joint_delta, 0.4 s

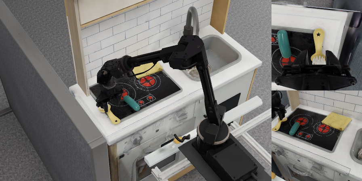R joints 34 17 16 2 55 28, 269 192 122, 2 -1 -100, -12 99 -1, 35. Camera -501 575 1108, 58 -36 -73, -53 -85 0

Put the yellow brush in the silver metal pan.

R503501502504495499501
